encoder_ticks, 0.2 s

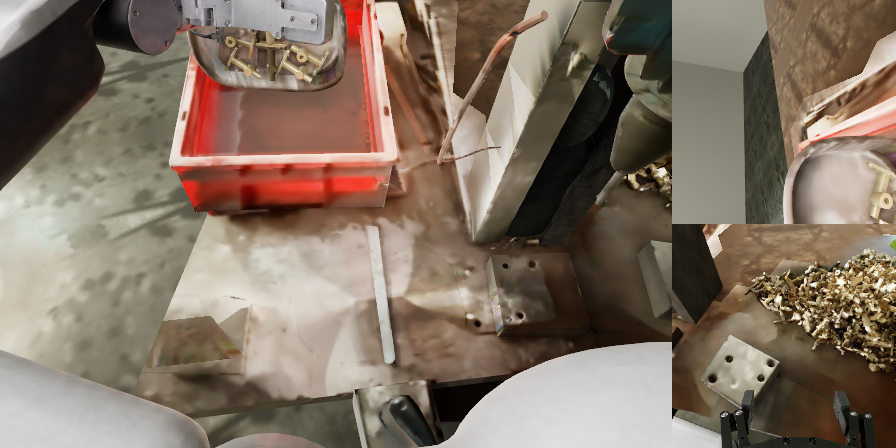R joints -72 31 83 -126 51 35 53, 247 -450 225, 76 27 -59, 33 -94 -1, 69. L joints -111 69 113 -92 -16 -4 -21, 603 259 308, 78 -47 -41, -44 5 -89, 6. Camera 2 201 705, 53 -2 -85, -2 -100 1
1231,2399,2996,619,2625,2451,2655,69,785,2831,3337,996,1863,2004,1811,6

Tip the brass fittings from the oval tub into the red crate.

1231,2399,2996,619,2625,2451,2655,69,806,2840,3341,988,1898,1999,1897,0
